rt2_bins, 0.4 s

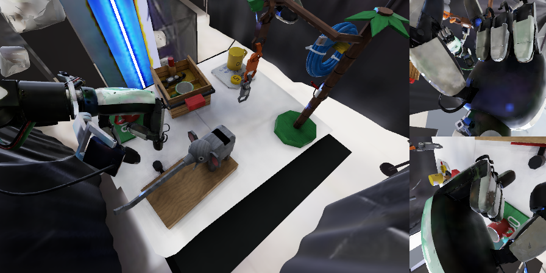R 456 -167 54, 29 -4 -96, -2 -100 4, 32, tips 14 100 78, 16 43 82, 15 73 13, 34 72 4, 50 73 -9. L 451 211 217, 48 -47 -74, 43 -61 66, 32, tips 35 -104 68, 35 -45 70, 19 -73 9, 32 -72 -5, 47 -70 -19. Camera 668 -182 402, -41 33 -85, 60 80 2

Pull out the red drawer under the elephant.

0 137 130 126 125 123 134 157 128 128 128 128 128 128 128 128 128 128 128 128 128 128 128 128 128 128 128 128 128 155 128 128 128 128 128 128 128 128 128 128 128 128 128 128 128
